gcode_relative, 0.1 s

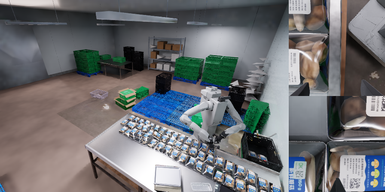R 481 -308 133, 28 26 -92, 68 -73 0, 0. L 335 -149 134, -26 -31 -91, -68 73 -5, 53. Base. Camera 1565 -1603 1727, -86 23 -45, 25 97 0

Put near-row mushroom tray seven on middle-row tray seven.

T1 G91 G1 X-15.1 Y2.5 Z-13.1 A0.2 B1.4 C0.2 S0.0
T2 G91 G1 X-10.1 Y1.2 Z-8.7 A0.3 B1.0 C-0.3 S54.3
